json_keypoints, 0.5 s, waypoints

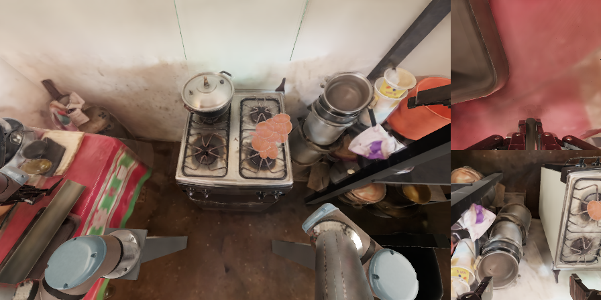R 369 -451 523, 48 1 -88, -1 100 1, 87. L 221 861 38, 32 -18 -93, 51 86 1, 14. Camera 76 0 861, 43 4 -90, 4 -100 -2
{"right": {"points": [312.0, -453.1, 628.4, 370.0, -505.0, 522.5, 368.5, -397.7, 523.5]}, "left": {"points": [182.9, 882.8, 150.1, 229.6, 875.5, 38.6, 212.4, 846.5, 38.3]}}

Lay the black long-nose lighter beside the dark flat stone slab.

{"left": {"points": [181.7, 882.3, 133.2, 224.7, 868.6, 21.5, 214.4, 851.3, 21.5]}}
